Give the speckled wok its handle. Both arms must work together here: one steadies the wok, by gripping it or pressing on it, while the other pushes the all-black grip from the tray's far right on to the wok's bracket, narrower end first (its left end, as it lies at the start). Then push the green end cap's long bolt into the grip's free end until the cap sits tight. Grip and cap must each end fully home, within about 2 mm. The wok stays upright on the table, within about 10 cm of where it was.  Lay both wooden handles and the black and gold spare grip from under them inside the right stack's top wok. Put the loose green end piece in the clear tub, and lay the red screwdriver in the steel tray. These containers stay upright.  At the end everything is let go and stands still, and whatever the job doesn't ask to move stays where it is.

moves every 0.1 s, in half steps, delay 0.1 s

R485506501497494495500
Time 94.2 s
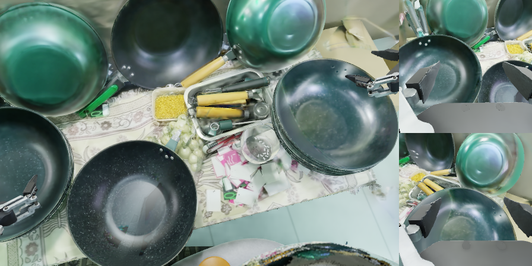C569 R582665352443556559573501569092e648628222 L398666288500557582600497502093e401624136

R471514500495488493500
R440528501489474483500
R421542503485464476500e505446612
R403544505483456474500e495446638
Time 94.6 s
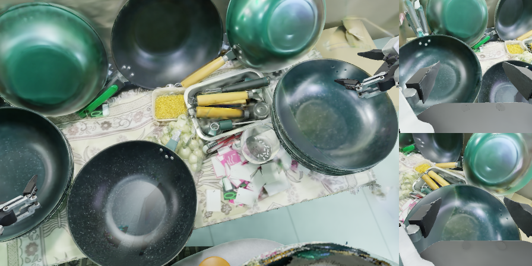C569 R577668352441563552566500575092e649625228 L398666288500557582600497502093e401624136

R404552507483456474500
R399556512485456474500
R396558517486456472500
R393562521491456475500
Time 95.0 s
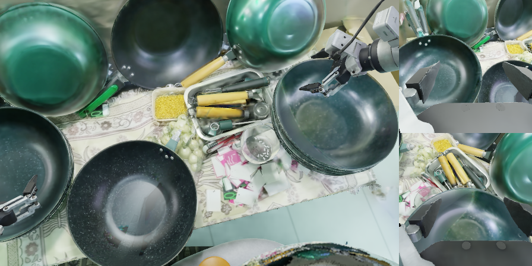C569 R553679354444580521534499594092e644616262 L398666288500557582600497502093e401624136

R392564525497456479500
R396568526497458479500
R395566530497458479500
R401564529498462481500
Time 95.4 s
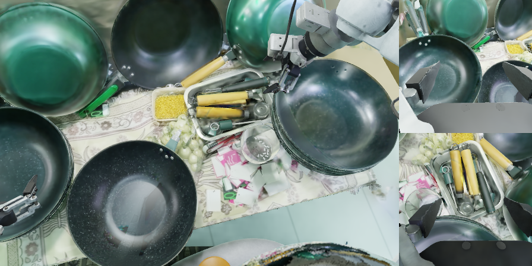C569 R531692359454589502502498600092e626614291 L398666288500557582600497502093e401624136

R407562530498464481500e369482599
R435548522497474485500e396482569
R461528520500484490500
R487512513501494496500
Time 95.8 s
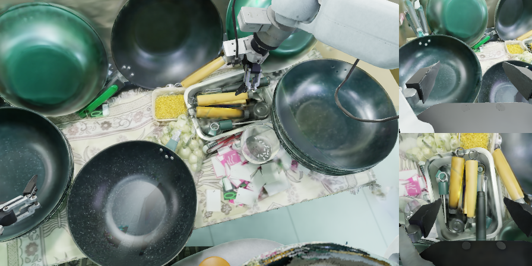C569 R514702363465593492479501598092e605612309 L398666288500557582600497502093e401624136

R495504503
R502504500
hold
hold
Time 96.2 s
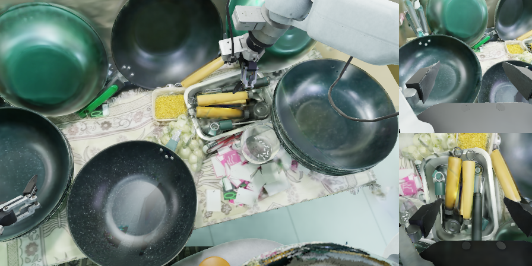C569 R513703365466594492477501597092e602612310 L398666288500557582600497502093e401624136

hold
hold
R498512500499500496460
R494526499496502491460
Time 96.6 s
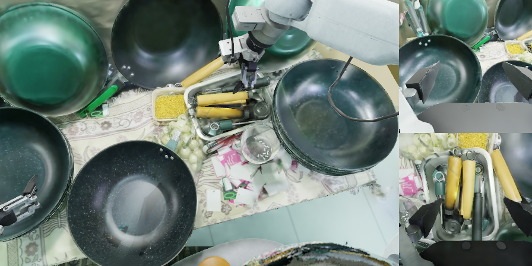C569 R512704365466594491477501597089e600612311 L398666288500557582600497502093e401624136

R486552497494502482460
R482574498491502475477
R480580496491502475489
R484578498493504478500e410516525
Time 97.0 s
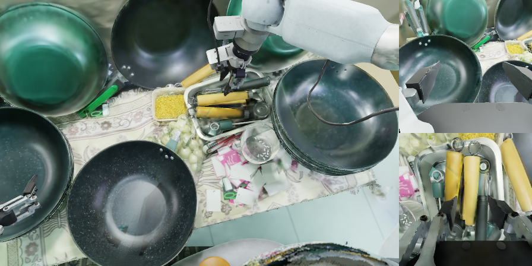C569 R509715364479597487478509597046e589614316 L398666288500557582600497502093e401624136

R492564498497502487500e441512515
R498550502
R502534500
R497522497
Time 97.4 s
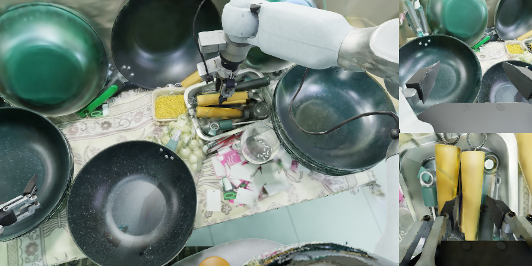C569 R507727363486598485480513597044e578617319 L398666288500557582600497502093e401624136

R496508499500502500460
R498502502500502500460
R499500504500500500467
R500498502500500500473
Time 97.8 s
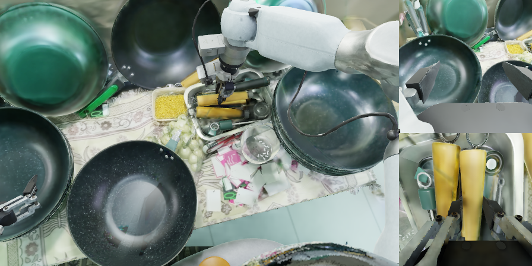C569 R507729362486598484480513597028e578619319 L398666288500557582600497502093e401624136

R500498502500500500473
R500498502502500500473
hold
hold
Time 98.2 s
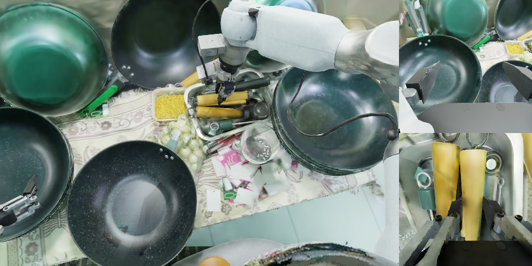C569 R507729363486598485480513597029e578619319 L398666288500557582600497502093e401624136

hold
hold
R494496501500506500490
R486492499500510500490
R487460501500508502490
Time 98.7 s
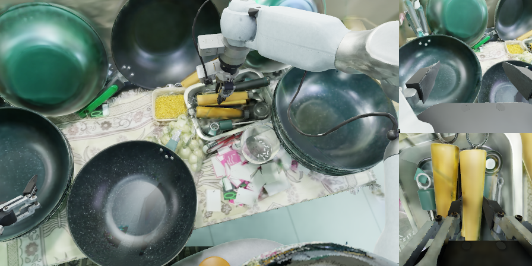C569 R506729363486598485483513598029e578618319 L398666288500557582600497502093e401624136

R491430502500504502490
R501388513e514422493
R509368514504498501490e515404489
R525362518506496499490
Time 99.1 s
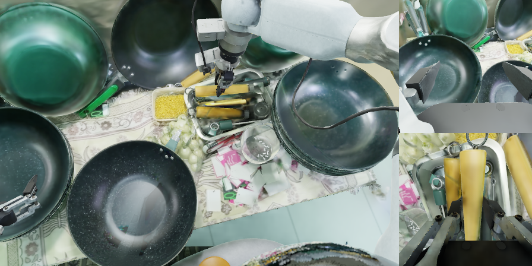C569 R505716363485598484486514598029e579611318 L398666288500557582600497502093e401624136

R531366509504496501490
R565392494506500501490
R593412478506502501490e588424448
R618456457504502499490e602440437
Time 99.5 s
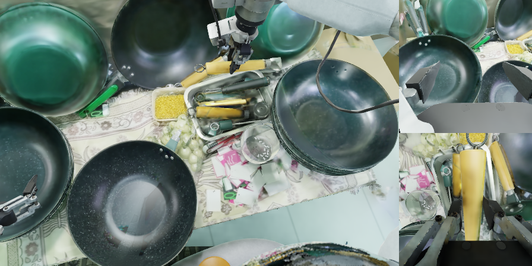C569 R515688364485598489485509598029e591594312 L398666288500557582600497502093e401624136

R624484450504502499490
R629506439502502500490
R625510438504502501490
R620516441504502501490e604510413
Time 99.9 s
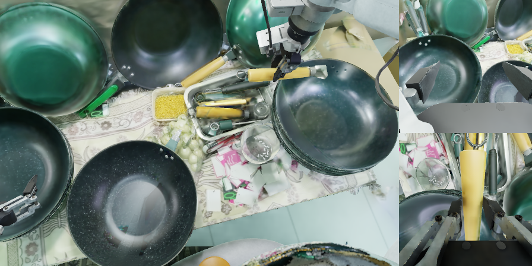C569 R542685355485599493488506599029e613589297 L398666288500557582600497502093e401624136

R618524441503502503490e595520407
R612548448
R601570451502502502490
R579598460
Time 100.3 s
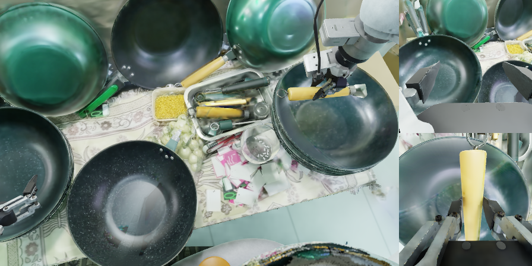C569 R566692345485599496489502599029e632595281 L398666288500557582600497502093e401624136

R556616472500502502490
R533602483
R515578487
R505548497
